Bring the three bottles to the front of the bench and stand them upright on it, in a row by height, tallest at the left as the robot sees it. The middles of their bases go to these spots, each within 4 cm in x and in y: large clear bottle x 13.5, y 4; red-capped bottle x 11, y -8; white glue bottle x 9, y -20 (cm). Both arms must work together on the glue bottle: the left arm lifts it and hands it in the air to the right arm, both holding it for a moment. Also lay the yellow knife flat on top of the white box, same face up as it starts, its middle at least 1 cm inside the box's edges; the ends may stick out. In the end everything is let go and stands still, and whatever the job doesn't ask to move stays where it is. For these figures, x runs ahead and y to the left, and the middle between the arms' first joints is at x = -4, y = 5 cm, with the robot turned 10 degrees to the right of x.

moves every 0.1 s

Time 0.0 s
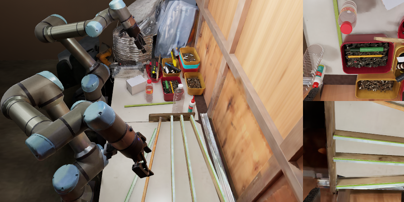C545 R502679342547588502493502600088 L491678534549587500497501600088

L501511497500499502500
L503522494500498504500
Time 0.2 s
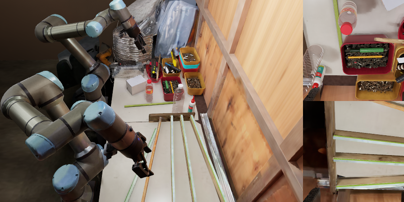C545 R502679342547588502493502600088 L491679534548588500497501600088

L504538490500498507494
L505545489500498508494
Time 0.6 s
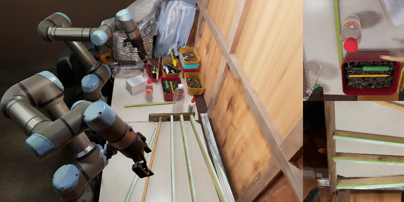C545 R502679342547588502493502600088 L493697530538593502493501600078

L504558491499496511491
L503553492500497509500
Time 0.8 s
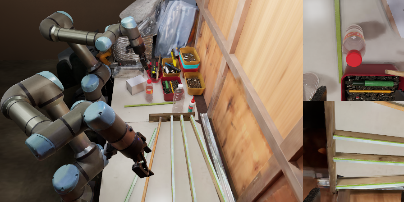C545 R502679342547588502493502600088 L493708528531595502491501600074

L503542494500498507494
L502535495500498505500
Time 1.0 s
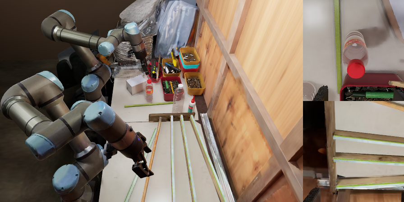C545 R502679342547588502493502600088 L494715527527596503490500599071

L502518497500499503500
L500508499
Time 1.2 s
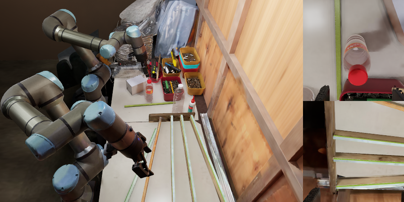C545 R502679342547588502493502600088 L494719527526597503489500599070

hold
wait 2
L504513500500500500495
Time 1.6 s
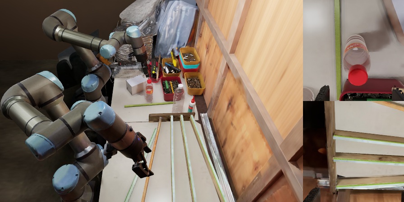C545 R502679342547588502493502600088 L494719526525597503489500599070

L506527501500500500495
L508541501500500500488
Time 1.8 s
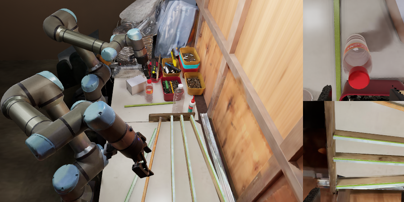C545 R502679342547588502493502600088 L495723526526597503489499599065

L507544501499500500492
L505537501499500500490
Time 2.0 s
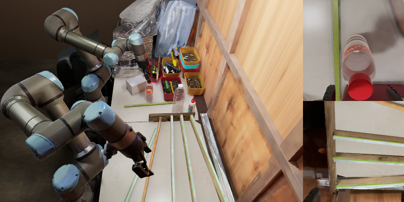C545 R502679342547588502493502600088 L496730527526597503489500599058

L502528501
L501513500500500500460
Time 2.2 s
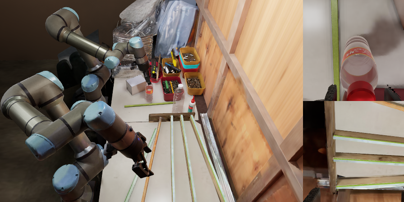C545 R502679342547588502493502600088 L497736527526597503489500599055

L500506500500499500460
L500500500500499500460
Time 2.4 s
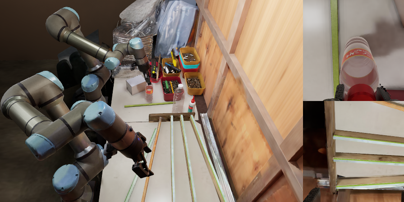C545 R502679342547588502493502600088 L497737527526597503489500599038

L500500500500500500462
L500500500500500500471
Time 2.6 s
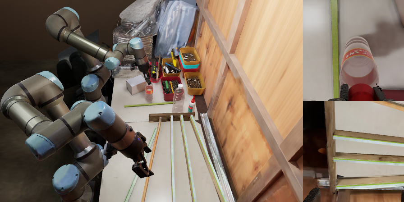C545 R502679342547588502493502600088 L497737527526597503489500599029

L500500500500500500471
L500500500500500500471
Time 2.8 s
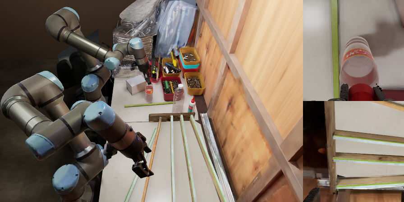C545 R502679342547588502493502600088 L497737527526597503488500599029

hold
L500487499
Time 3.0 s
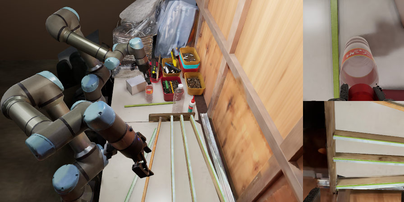C545 R502679342547588502493502600088 L497737527525597503489500599029

L499474498
L500453497
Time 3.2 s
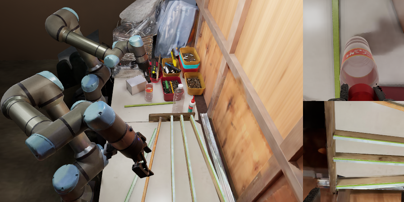C545 R502679342547588502493502600088 L497733527525597503489500599029

L499444497
L496438488500502500490
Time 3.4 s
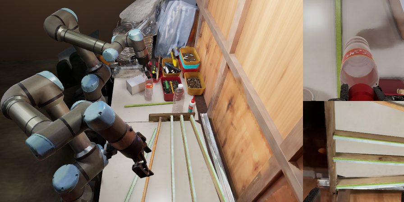C545 R502679342547588502493502600088 L496721526525597503489500599029

L491441478500504500490
L488457467500516500490
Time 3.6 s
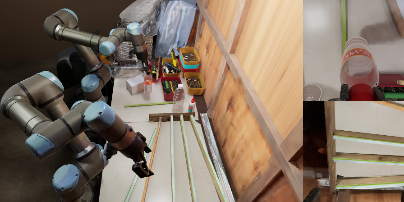C545 R502679342547588502493502600088 L495713523525597502491500600029

L486473464500526499490
L483490457500534500490
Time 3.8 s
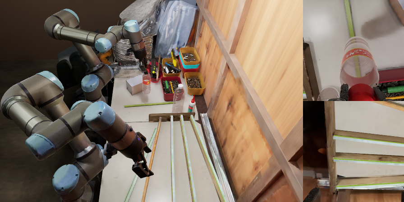C545 R502679342547588502493502600088 L492707516525597499506500600029

L481495452500533500490
L479499448500533500490
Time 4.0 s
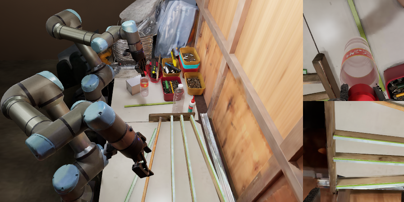C545 R502679342547588502493502600088 L488706505524597492532500595029

L479501449500533500490
L479500449500533500490
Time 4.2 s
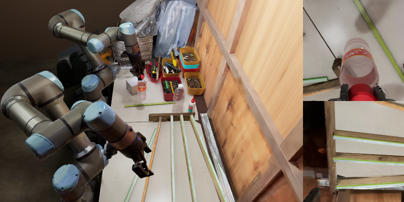C545 R502679342547588502493502600088 L484706496522597487551500586029

L479501449500533500490
L478500448500533500490
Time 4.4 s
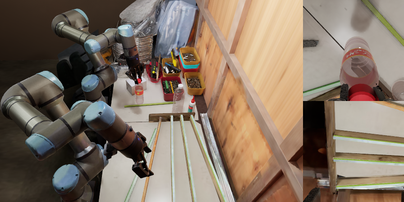C545 R502679342547588502493502600088 L480706487519597483568500574029

L478501448500533500490
L479500448500534500490
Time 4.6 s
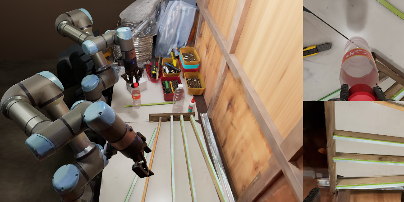C545 R502679342547588502493502600088 L476706478515597479582500558029

L479500448500534500490
L480499448499533500490
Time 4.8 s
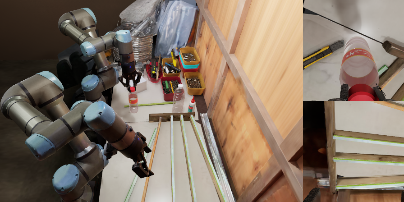C545 R502679342547588502493502600088 L473706471511597477590500544029

L479499448500533500490
L479499448500533500490
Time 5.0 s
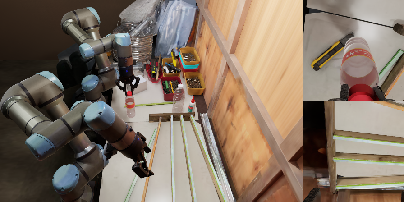C545 R502679342547588502493502600088 L469706462506597475597500524029

L479499448500533500490
L478500447500533501490
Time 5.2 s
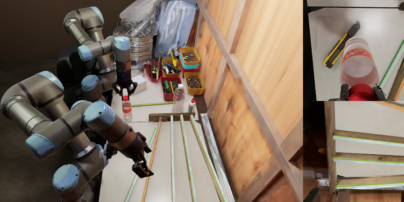C545 R502679342547588502493502600088 L464706450500597475600500498029

L478500446500533500490
L477502444500533500490
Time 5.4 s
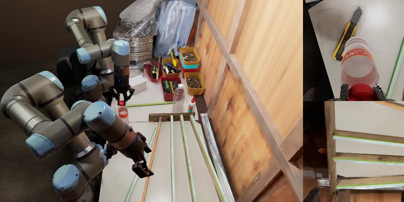C545 R502679342547588502493502600088 L461706443495597475598500482029

L476505444500533500490
L478509447499533500490
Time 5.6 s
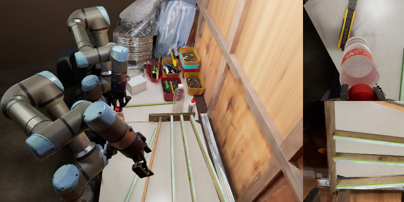C545 R502679342547588502493502600088 L456707430489597477591500458029

L480512453499534500490
L483523458500528500490
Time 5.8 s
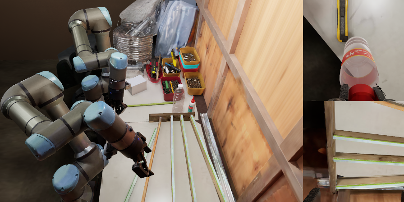C545 R502679342547588502493502600088 L453709424486597479583500444029

L484531460500522500490
L488545469500510500490
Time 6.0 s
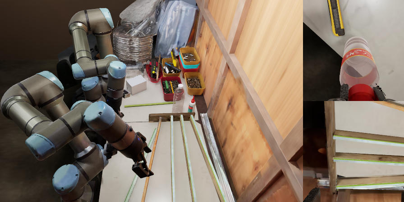C545 R502679342547588502493502600088 L449716415482597481572500430029

L491552478500504500490
L494549487
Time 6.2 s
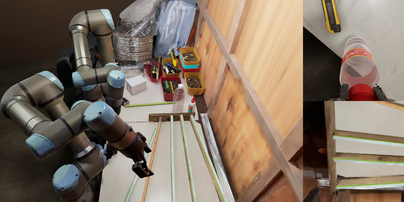C545 R502679342547588502493502600088 L448725412482597482571500429029

L496539490
L498527495
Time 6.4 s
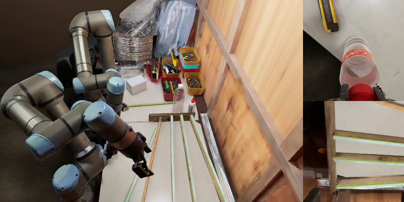C545 R502679342547588502493502600088 L447731410482597482571500429029

L499522498
L500514499
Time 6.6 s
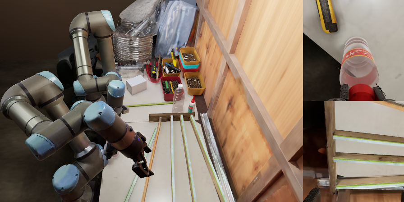C545 R502679342547588502493502600088 L447735410482597482571500429029

L500509500
L500504500
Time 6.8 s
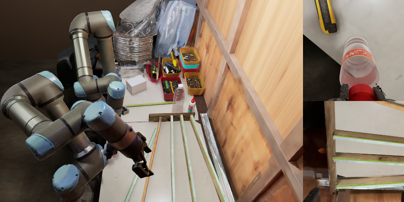C545 R502679342547588502493502600088 L447736410482597482571500429029

hold
hold
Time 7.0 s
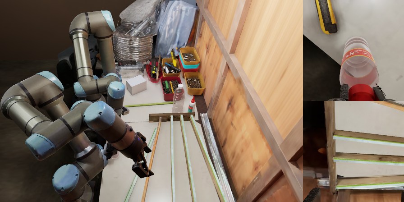C545 R502679342547588502493502600088 L447737410482597482571500429029

hold
L500500499500500500533
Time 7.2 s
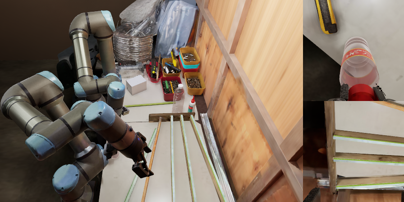C545 R502679342547588502493502600088 L447737410482597482571500429029

L500500500500500500533
L500500500500500500533
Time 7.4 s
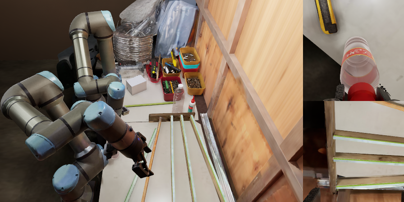C545 R502679342547588502493502600088 L447737410482597482571500429044

L500500500500500500525
L500487500500500500512
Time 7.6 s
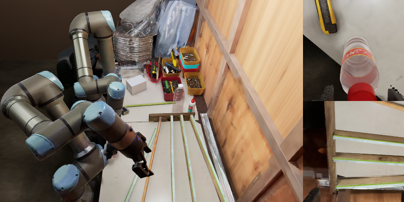C545 R502679342547588502493502600088 L447737410482597482571500429062

L500473500
L502454507
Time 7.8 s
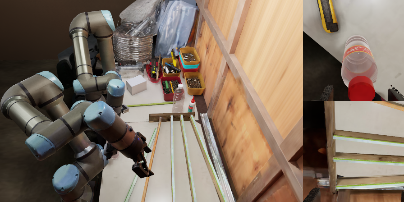C545 R502679342547588502493502600088 L447731410482597482571500429062

L504447515500499500500
L508472535500496500500
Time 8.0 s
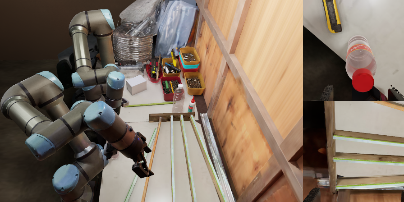C545 R502679342547588502493502600088 L447724412482597482571500429062

L510503550500493500500
L511538555500493500505
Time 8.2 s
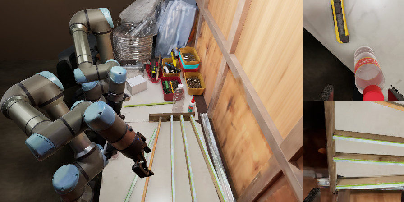C545 R502679342547588502493502600088 L450725423483597482574500433062

L510549548500493499505
L508554541500494499507
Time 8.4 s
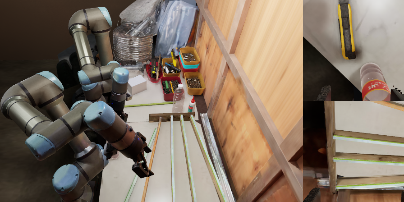C545 R502679342547588502493502600088 L451732429484597481576500435067

L507550538500494499500
L506539530500496500500
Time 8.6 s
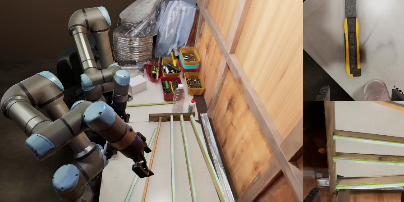C545 R502679342547588502493502600088 L453743438485597481579500439069

L505532524501497500500
L503516512
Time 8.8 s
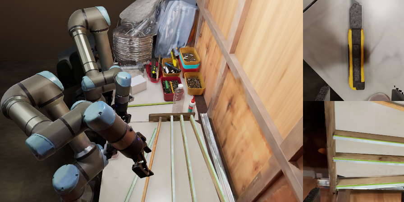C545 R502679342547588502493502600088 L453748442486597481580500440069

L501507505
hold
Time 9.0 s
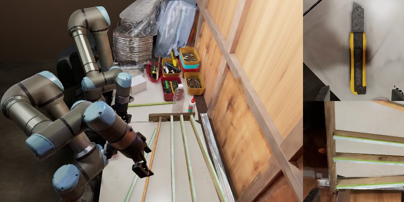C545 R502679342547588502493502600088 L454749442486597481580500441069

hold
L501513500503500497500
L501527500507500494500
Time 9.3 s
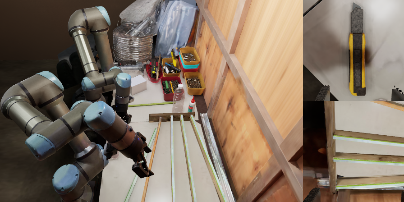C545 R502679342547588502493502600088 L454750442486597482580500441069

L500547501513500491495
L500555501515500490495
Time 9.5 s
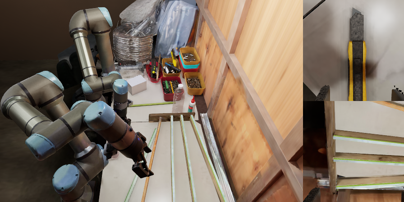C545 R502679342547588502493502600088 L454757442492599488580500441069

L500556501512500492493
L500551500507500495500
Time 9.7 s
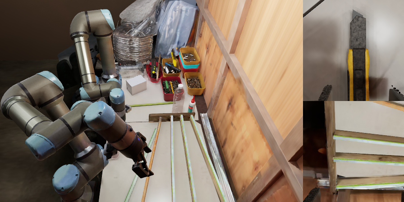C545 R502679342547588502493502600088 L454770442499600498580500441063

L499537501503500498500
L499528501
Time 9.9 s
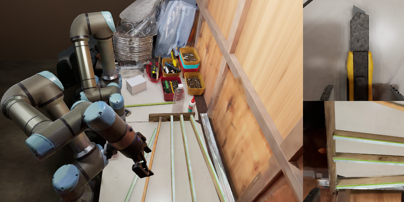C545 R502679342547588502493502600088 L454776442500600500580500441062

L499513501500500500460
L500506500500500500460
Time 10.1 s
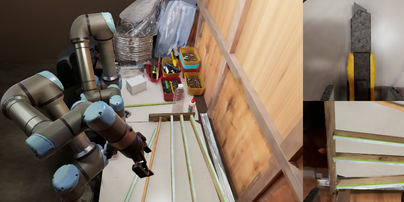C545 R502679342547588502493502600088 L454779443500600500580500441053

L500500500500500500460
L500500500500500500460
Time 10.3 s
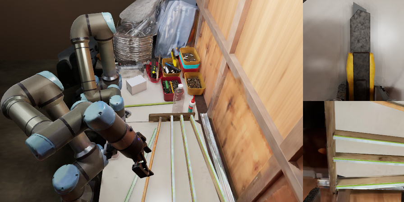C545 R502679342547588502493502600088 L454779443500600500580500441035

L500500500500500500466
L500500500500500500466
